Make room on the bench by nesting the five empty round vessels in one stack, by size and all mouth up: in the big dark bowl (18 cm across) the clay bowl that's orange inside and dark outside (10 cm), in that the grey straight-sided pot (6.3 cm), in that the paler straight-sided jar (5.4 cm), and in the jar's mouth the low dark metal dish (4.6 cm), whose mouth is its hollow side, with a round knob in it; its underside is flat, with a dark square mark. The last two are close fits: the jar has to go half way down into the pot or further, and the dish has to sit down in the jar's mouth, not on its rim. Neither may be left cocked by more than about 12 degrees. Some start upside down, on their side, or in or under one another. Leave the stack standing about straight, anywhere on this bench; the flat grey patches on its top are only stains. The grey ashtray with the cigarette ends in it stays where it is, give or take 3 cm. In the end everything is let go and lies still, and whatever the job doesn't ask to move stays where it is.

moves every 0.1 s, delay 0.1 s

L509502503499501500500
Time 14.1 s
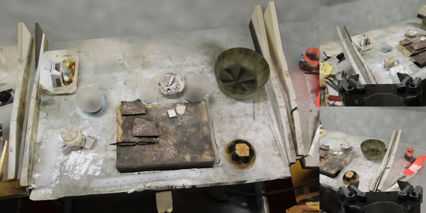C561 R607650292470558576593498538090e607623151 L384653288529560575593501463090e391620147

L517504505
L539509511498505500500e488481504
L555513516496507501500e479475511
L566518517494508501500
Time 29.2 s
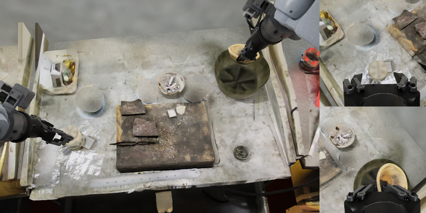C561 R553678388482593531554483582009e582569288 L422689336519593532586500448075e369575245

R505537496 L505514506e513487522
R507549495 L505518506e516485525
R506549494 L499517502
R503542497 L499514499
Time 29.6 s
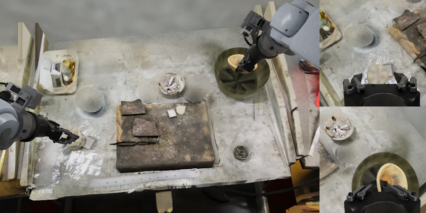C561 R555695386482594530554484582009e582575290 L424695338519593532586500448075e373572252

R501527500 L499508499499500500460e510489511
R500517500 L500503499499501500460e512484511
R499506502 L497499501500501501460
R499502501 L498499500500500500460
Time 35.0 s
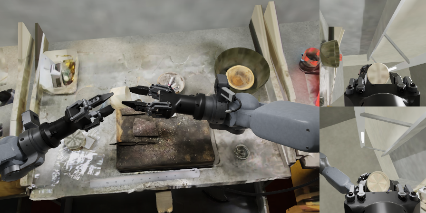C561 R472650342402484512505537593053e597609286 L468653341589479541481402491053e373598261

R499502499500500500460
R499502499500500500460
R499502499
R499502499
R499502499
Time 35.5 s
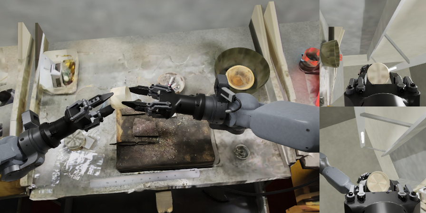C561 R472650342402484512505537593053e597609286 L468654341589479541481402491053e373598261

hold
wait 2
L500500500500501500519
L500500500500501500519
L501500501500500500516
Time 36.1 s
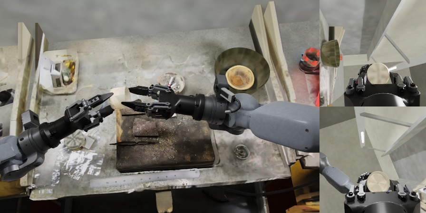C561 R472651342402484511505537593053e597609286 L468653341589479540481402491067e373598261

R501498501 L500500501500500500505
R501498501
R501498501
R501498501
R501498501 L493502497
R501498501 L486504493
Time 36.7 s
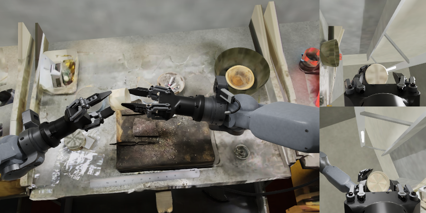C561 R472651342402484512505537593053e597608286 L467653341589479540481402491071e372598260

R502503499500500495490 L473513489501500508500
R504508497501500489490 L465521487501501516500e483493469
R507515492502500482490 L466520494502502524500e484486467
R509520488501500476490 L473519499504503529500
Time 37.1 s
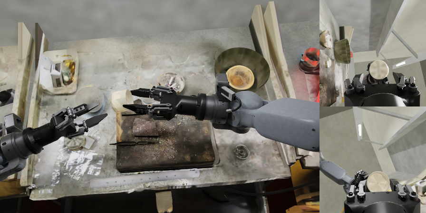C561 R473654341401496512510536593053e598602285 L457660336593494537497400490071e368596253

R511522484501500472490 L477516501505504530500
R511523483502500470490 L477518498504504530500
R511523482502500470490 L477518498503504530505
R511524482502499469490 L479517499503504530505
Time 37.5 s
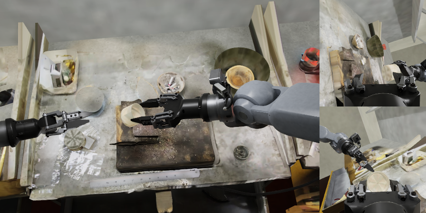C561 R478666336411543514528527592053e598580282 L445671336586539532546413482072e365587243

R511525481502499469490 L480517499504504530505
R511524483503499469490 L480517498504504529500e504476496
R511527483502499470490 L480519496503504529500e508471503
R511528484502500470490e460475506 L479520496503505531500
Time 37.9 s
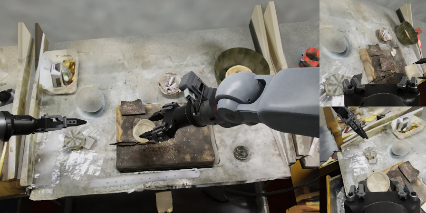C561 R483678329439578515537511592053e587563282 L435680336562571531578443474077e366579240

R511532486502500474490e460488510 L480522496503505530500
R505531487501499479490 L481524496503505530500
R503533493500499488490 L482531495502505529500e525471532
R499532498500499497490 L485536495502505527500e530474541
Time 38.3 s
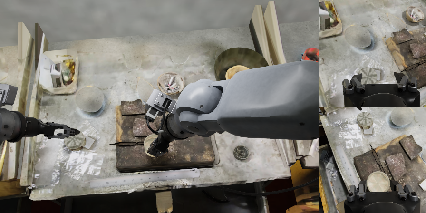C561 R486692324466593515538499593053e573559286 L425690337527590534593484466077e371570247

R502525501 L489533494500503517500
R501516500e504516507 L497527492499501506500
R500507502e505511504 L497513497
R499502501 L499504499
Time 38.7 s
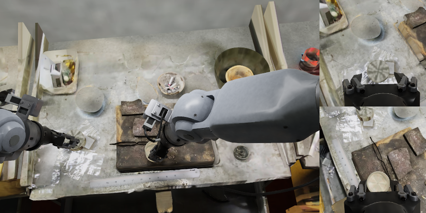C561 R487699324466593515538499592053e571564289 L422700335514593534593499464077e378566256

hold
hold
hold
hold
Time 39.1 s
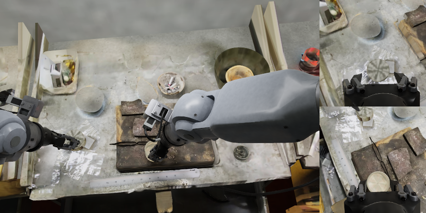C561 R486699325466593515538499592053e572565290 L422700335514593535593499464077e378566256

hold
R500500500500500500514
R500500500500500500512
R500500500500500500510
hold
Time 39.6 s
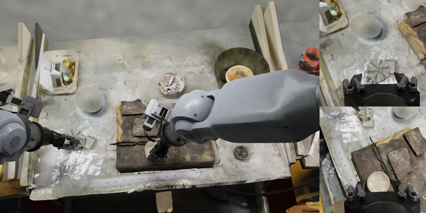C561 R486699325466593515538499592063e572565290 L422700335514593535593500464077e378566256

hold
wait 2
R500495500 L502505504
R500490500 L504509507
R502479498 L505514507
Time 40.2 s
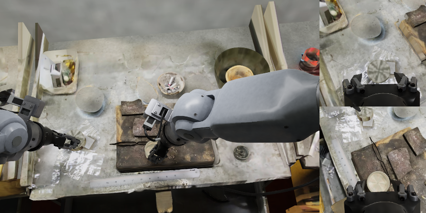C561 R486697325466593515538499592064e573563288 L423702336514593535593500464077e379567259

R505471497 L504518506
R506476497 L502517502
R506485497 L501513500
R504494497 L501506501500500500460
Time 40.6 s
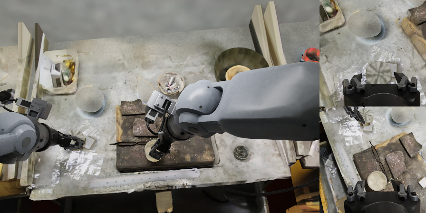C561 R489688324466593515538499592064e576559285 L424708338514593535593500464077e381570263

R501498499 L501501501500500500460
L501499501500500500460
L501499501500500500460
L501499501500500500460
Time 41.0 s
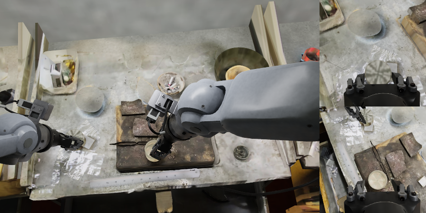C561 R489688324466593515538499592064e577558284 L424709338513593535593500464062e381571264

L501499500500500500460
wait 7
R503495502501500505500 L500491501
R505489504502501510500 L500482500
R508488504501502511500 L503463501500500497490
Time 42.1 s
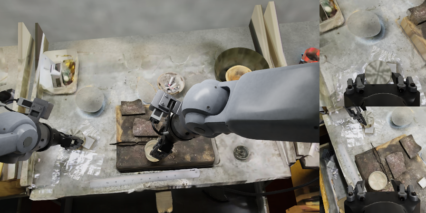C561 R490685325460590517539500592064e582559282 L424705338513593535593500464062e380568261

R506488502501501511500 L507449500499500494490
R509483505502501516505 L523444505499500484490
R512477507502501520505 L537447505497500475490
R515477508501502521507 L541458506496499471490e495499489
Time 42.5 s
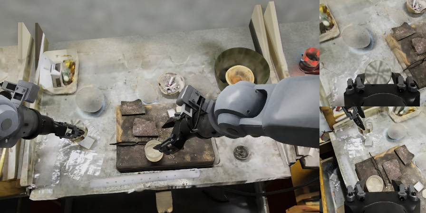C561 R493677327440577521539505592068e597563275 L435684337535589529590477464062e377564253

R513477508502502522500 L544466508497499469490e499504501
R514478508502502522505 L541474506495499470490
R515478509502502522500 L542476505495499469490
R515477511502502522505 L544475505495500469490
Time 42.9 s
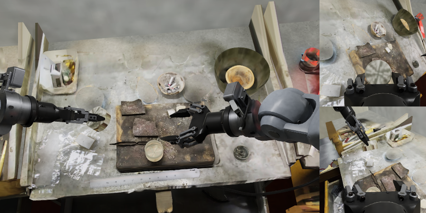C561 R498666329419552525537514592073e613573266 L455670338572565523569435467062e375569254

R515478510502502522500 L544476504495500469490
R515477511502503522505 L544476505495500469490
R515477511502503522500 L545477504495500468490e511527530
R515477511503502522505 L546477504495500468490
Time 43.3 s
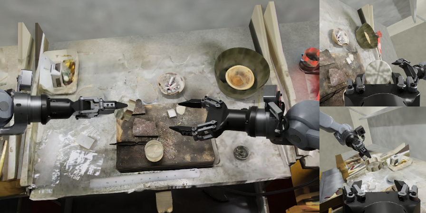C561 R503655333407522528533522592079e621585260 L476658339595525518530408474062e377580262

R515478511502502521500e508532496 L546479502494500469490
R513484510501502516500e506528497 L541481502495500473490
R510488508502502512500 L537484502496501476490
R508488506502501511500 L531485502496500479490
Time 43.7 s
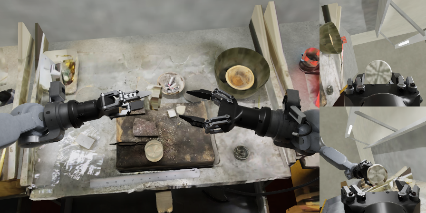C561 R508647336405496530529526592082e623594259 L493648340597486517489402483062e384592273

R508489505501501511500 L526489501497500483490e510535511
R504494504501501506500 L513495501499500491490e503523503
R501500502e502508497 L503500501
Re502506497
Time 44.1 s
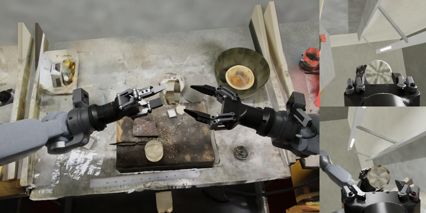C561 R509644336406487531526527593082e623598260 L500645340594472518475404486062e387601277

R502500501
R502500501
hold
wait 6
R494499502
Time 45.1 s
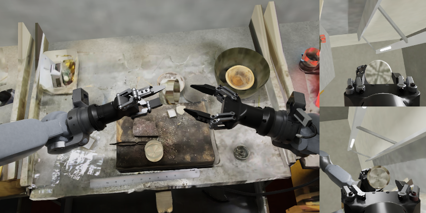C561 R510644337406487531527527592082e623599260 L500645340594472518474404486062e387602278

R489499505
R482498506
R479497507
R482497505e495507507
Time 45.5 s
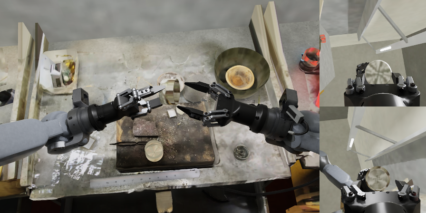C561 R504643339406487531527527592082e622600262 L500645340594472518474404486062e387602278

R486497503e497509504
R493499502500500501460
R497499500500500500460
R499500500500500500460
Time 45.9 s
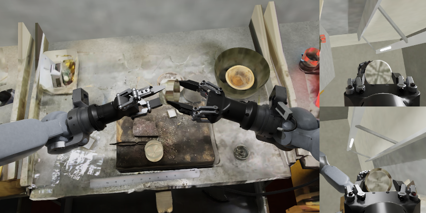C561 R501643340406487531527527592062e620602264 L500645340594472518474404486062e387602278

R499500500500500500460
R500500500500500500460
R500500500500500500460
hold
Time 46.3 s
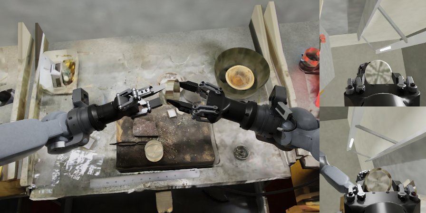C561 R501643340406487531527527592062e621602264 L500645340594472518474404486062e387602278

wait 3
L500500500500500500520
L500500500500500500520
L500500500500500500517
L500500500500500500505
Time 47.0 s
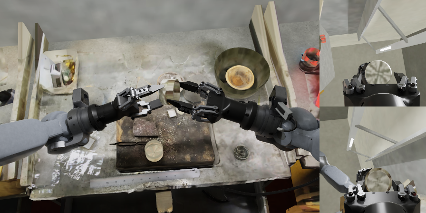C561 R501643340406487531527527592062e621602264 L500645340594472518474404486080e387602277

hold
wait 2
L493502498
L485504496
R501508500499500494490 L477514493501500507500
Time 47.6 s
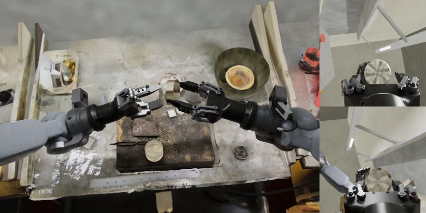C561 R501643340406487531527527592062e621600264 L498645339594472518474405485081e386600276

R503516500498500488490 L475522490503501514500
R506523499497500482490 L482523490505501522500e482479479
R507529498496500477490 L492525489507502528500e484472479
R508533498496500473490 L497520488508503528500
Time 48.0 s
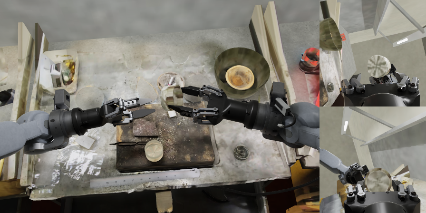C561 R502654340406514531534525591062e621594262 L490657335599502515505403477081e380593270

R509536498496499471490e499478497 L499521489508503529500
R508537497496499470490e494479503 L499522488508503529500
R507536498496499470490 L499521487508503528500
R507536496496499470490 L499522486508503529495
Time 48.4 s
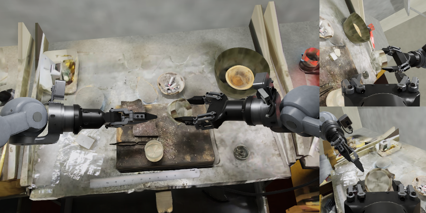C561 R507671340422556528543515589062e618584264 L488668332589542514545418464081e379580265

R509538497496499469490 L501523486508503529495
R508540496495499469490 L502522486508504529495
R508540498495499469490 L500524484508504529500
R507540500497499477490 L501523485508504529500e528474516
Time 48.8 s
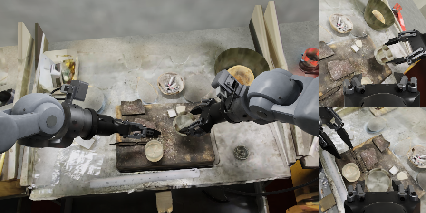C561 R511689338456588520546503589062e605576275 L487679328563575521573451453075e386568267

R505539501498499484490 L501524484507504529500
R506531499498500492490e471496517 L503519486506504524500
R501517500e480492509 L503516488505503521500
R505507502 L501515491504502518500
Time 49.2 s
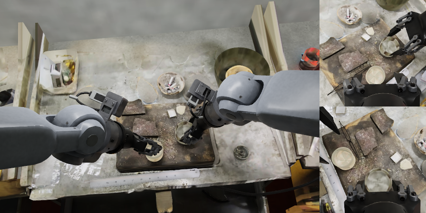C561 R511701338467593518545498589062e593573284 L485688324532591528584487447075e401559275

R502503500 L503512492504502515500
L501507495502501508500
Re493494501 L502503495
Re493494501
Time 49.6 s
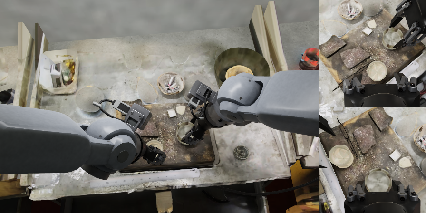C561 R511701338467593518546499589062e591572284 L486690322520593531584500445075e412556280

hold
hold
hold
hold
R500500500500500500514
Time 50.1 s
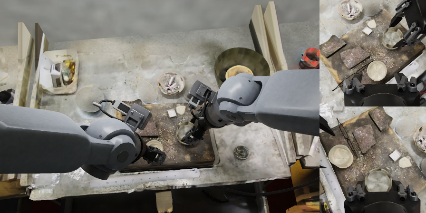C561 R512701339468593518546498589062e590571285 L486690322520593531584500445075e411556280

R500500500500500500512
R500500500500500500509
hold
hold
